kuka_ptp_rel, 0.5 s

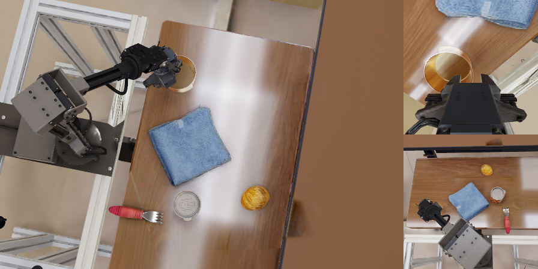R joints 48 -1 40 1 49 94, 159 181 66, 1 1 -100, -74 -68 -1, 29. Camera 291 -103 1170, -2 15 -99, 99 16 0

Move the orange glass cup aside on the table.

PTP_REL {A1 1.32, A2 3.18, A3 1.18, A4 0.44, A5 -4.40, A6 8.98}
GRIP(29.1)
